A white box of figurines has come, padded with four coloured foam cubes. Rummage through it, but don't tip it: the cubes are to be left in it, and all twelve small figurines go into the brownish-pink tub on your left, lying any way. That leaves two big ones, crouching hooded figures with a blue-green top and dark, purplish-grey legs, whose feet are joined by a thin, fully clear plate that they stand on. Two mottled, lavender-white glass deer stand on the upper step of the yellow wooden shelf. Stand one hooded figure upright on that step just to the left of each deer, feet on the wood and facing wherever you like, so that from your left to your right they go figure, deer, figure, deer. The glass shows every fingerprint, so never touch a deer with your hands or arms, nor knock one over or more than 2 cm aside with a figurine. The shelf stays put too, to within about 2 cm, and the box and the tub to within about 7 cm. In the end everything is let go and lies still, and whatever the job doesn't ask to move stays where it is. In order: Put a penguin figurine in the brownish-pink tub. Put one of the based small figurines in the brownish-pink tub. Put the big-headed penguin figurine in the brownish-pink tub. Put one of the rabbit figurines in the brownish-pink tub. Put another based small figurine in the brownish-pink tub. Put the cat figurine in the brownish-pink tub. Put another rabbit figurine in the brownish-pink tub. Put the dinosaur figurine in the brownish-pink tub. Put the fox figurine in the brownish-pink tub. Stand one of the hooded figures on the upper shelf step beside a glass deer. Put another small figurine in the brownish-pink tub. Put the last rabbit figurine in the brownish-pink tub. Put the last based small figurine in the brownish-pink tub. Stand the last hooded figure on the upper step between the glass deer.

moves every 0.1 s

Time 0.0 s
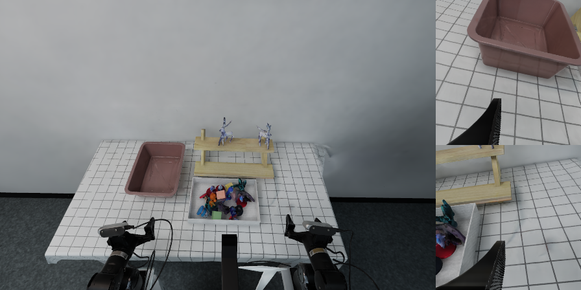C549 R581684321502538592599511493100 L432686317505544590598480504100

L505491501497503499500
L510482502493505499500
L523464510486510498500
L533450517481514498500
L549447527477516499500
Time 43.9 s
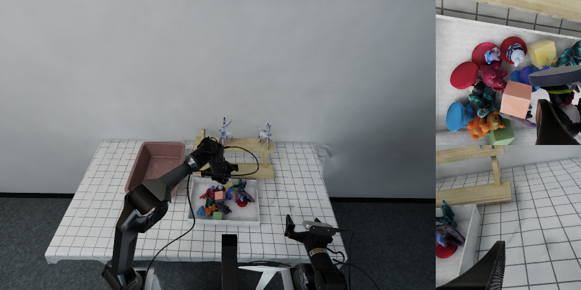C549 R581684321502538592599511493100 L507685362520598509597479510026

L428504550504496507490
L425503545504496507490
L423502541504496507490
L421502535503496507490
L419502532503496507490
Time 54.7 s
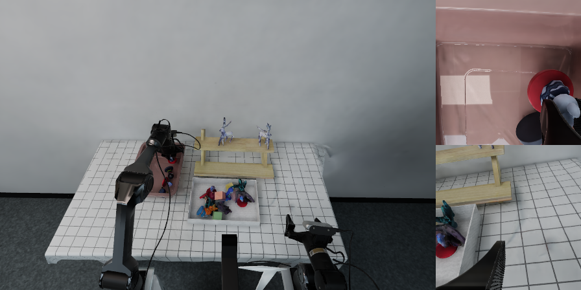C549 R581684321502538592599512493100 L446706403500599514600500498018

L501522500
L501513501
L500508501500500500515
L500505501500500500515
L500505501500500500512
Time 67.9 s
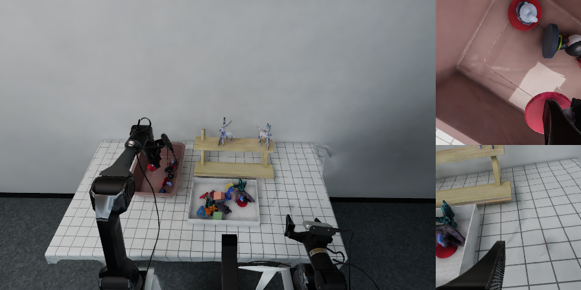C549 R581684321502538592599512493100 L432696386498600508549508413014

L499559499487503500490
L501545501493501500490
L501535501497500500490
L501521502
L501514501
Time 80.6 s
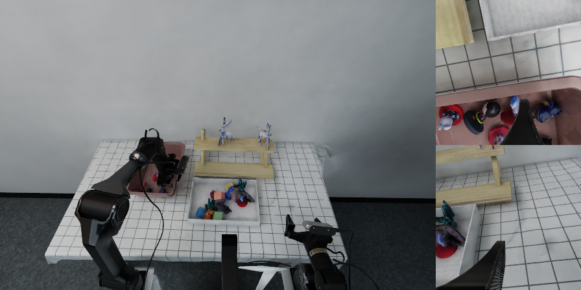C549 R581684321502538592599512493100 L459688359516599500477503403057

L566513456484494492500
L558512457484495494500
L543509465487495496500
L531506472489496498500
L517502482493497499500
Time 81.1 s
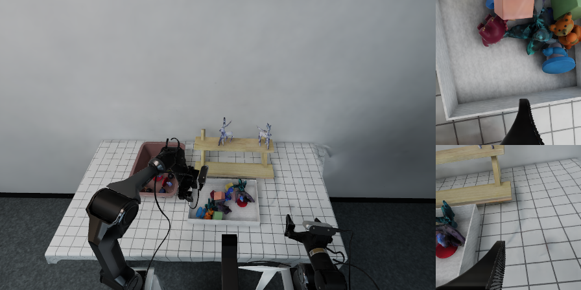C549 R581684321502538592599512493100 L479693346522596486482490402057

L509500489495498499500
L504499493497499499500
L503499494497499499500
L503499494497499499500
L503499495
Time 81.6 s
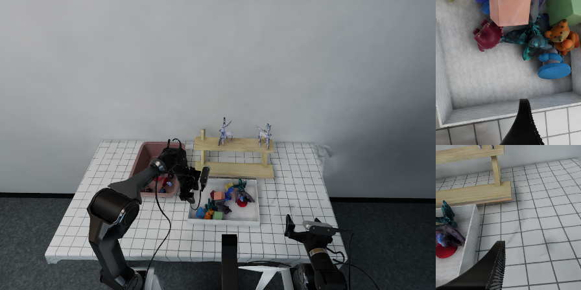C549 R581684321502538592599512493100 L480693345523596484483488402057

L502499496
L501500497
hold
hold
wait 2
L502511497497497502500
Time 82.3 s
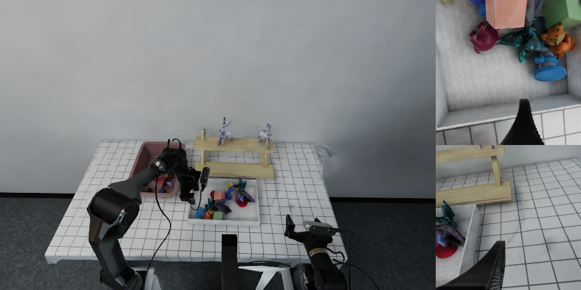C549 R581684321502538592599512493100 L480693344523596482484486402057

L504522493494495504500
L507539487490491506500
L509550485489489507500
L509546489493491505500
L509537493498495502500
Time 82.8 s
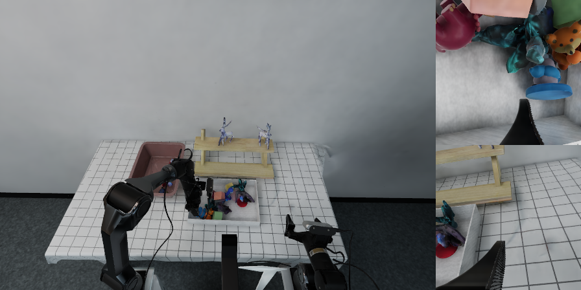C549 R581684321502538592599512493100 L482709337518594470496471404057

L507526497
L506521499
L504513501
L503507503
L502502504502500499460
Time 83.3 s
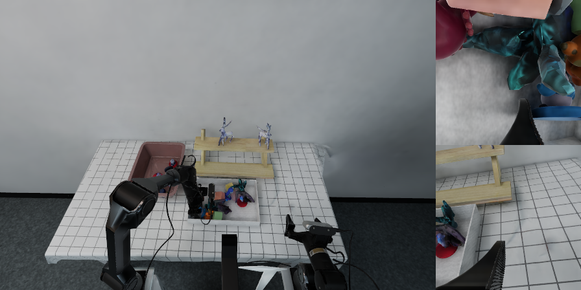C549 R581684321502538592599512493100 L484715335518594471498471404050

L501501504502501499460
L501501504502501500460
L501501504502501500460
L501501504502500500460
L499493505
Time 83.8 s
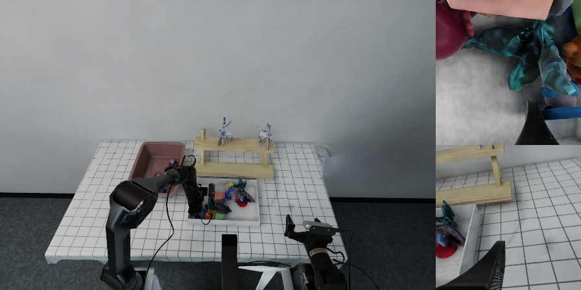C549 R581684321502538592599512493100 L484715335518594471498471404044

L497486506
L495476508
L493468508501500499490
L493458506503500497490
L493453505505500496490
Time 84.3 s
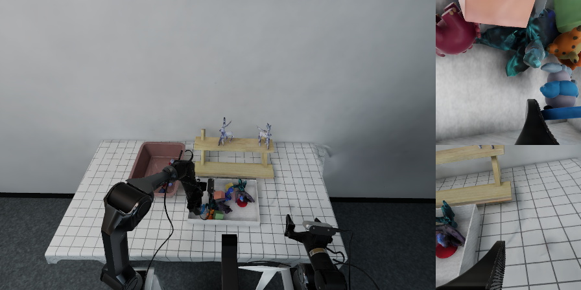C549 R581684321502538592599512493100 L484707338520594473496474404044

L495447503508500494490
L496444501510500493490
L497452500509500494490
L498461499506500495490
L498476499503500497490
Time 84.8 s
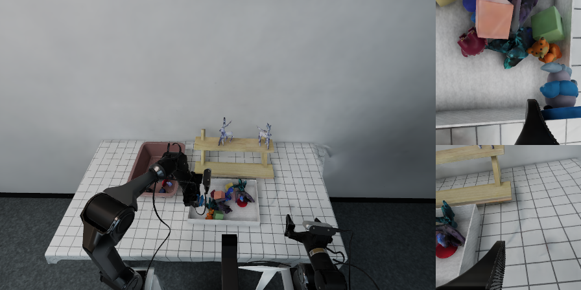C549 R581684321502538592599512493100 L483690339527595484494485401044

L498486499
L498491499
L498492499
L498492499
L498492499
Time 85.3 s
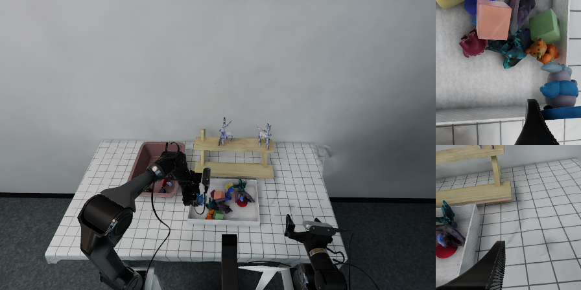C549 R581684321502538592599512493100 L483688339527595485494486401044

L498494500
L499496500
hold
hold
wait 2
L497500510501496501490
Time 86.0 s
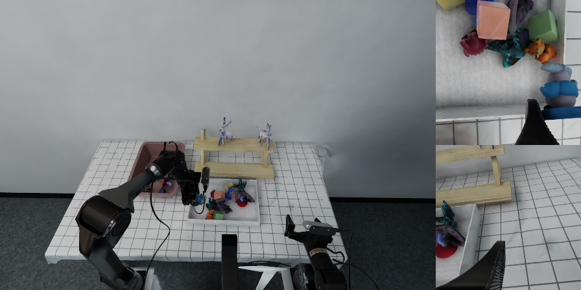C549 R581684321502538592599512493100 L482687339528595485494486401044

L494499520502492501490
L486499540503485503490
L479502555503479506490
L468503568504473508490
L460504573505469508490
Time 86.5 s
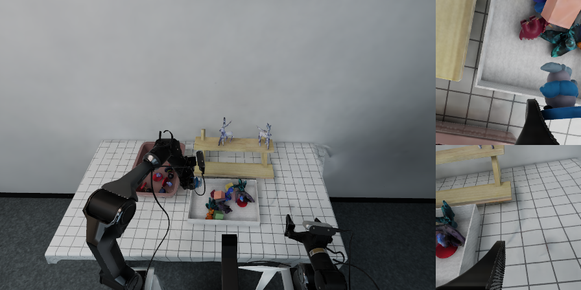C549 R581684321502538592599512493100 L476685358526596498519493402044

L452503573505467508490
L448503572506467507490
L443503568506467507490
L439503565506466507490
L434503560507466506490
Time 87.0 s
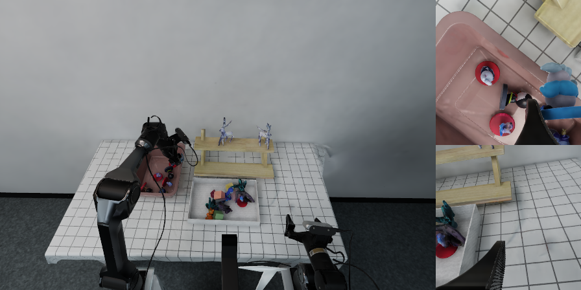C549 R581684321502538592599512493100 L454684387514597518561505421044

L431503556507466506490
L438513545504471505490
L445523537501475505490
L464542522495484504490
L479556512491491503490
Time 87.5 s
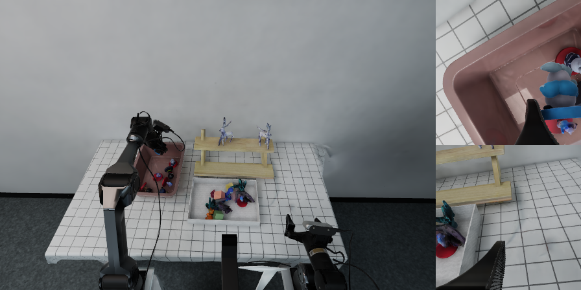C549 R581684321502538592599512493100 L432691403501597523584511447044

L492559505490496502490
L497555503490499502490
L497542502494499502490
L497531502
L498519502
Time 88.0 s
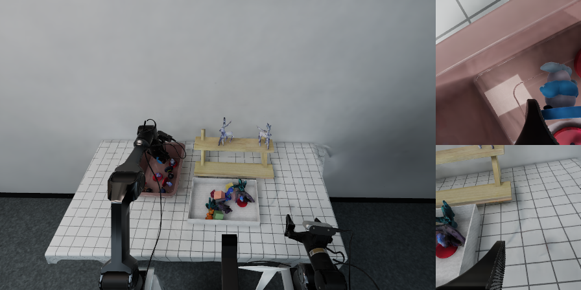C549 R581684321502538592599512493100 L431709403501599512585506448044

L498511503
L498508503501500501515
L498507502501500501515
L498507502501500501513
L498507501
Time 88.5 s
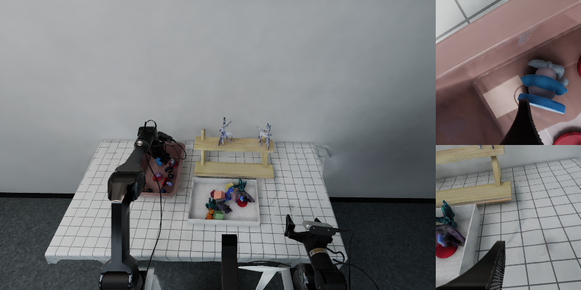C549 R581684321502538592599512493100 L431710403501599513585506448057

L499505501
L499504501
hold
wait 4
L500491499
L500482498501500500500
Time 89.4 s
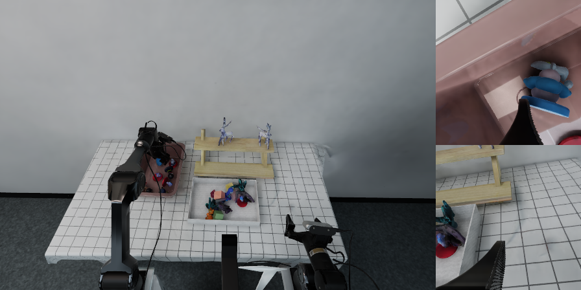C549 R581684321502538592599512493100 L431711404500599513585507448057

L500461498505500500500
L500442499509500500500
L506434497510498499500
L512436494509495497500
L533453484504488493500
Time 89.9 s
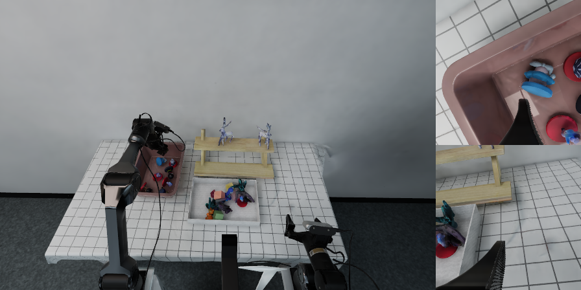C549 R581684321502538592599512493100 L432693404500597524586512451057

L552468477500483489500
L568483469496477486500
L576492464492473484500
L577496458490470483500
L575496454489469484500
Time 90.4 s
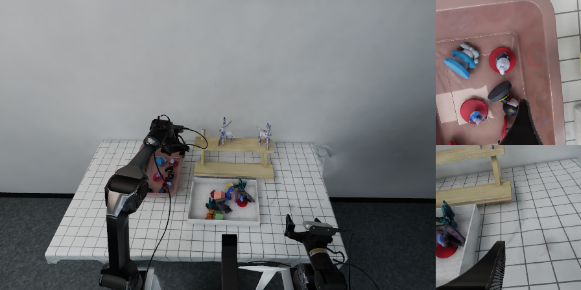C549 R581684321502538592599512493100 L460686392508598520599495485057

L571495449488468486500
L568495446487468487500
L564495442486468488500
L560496438485467489500
L550504444485471493500
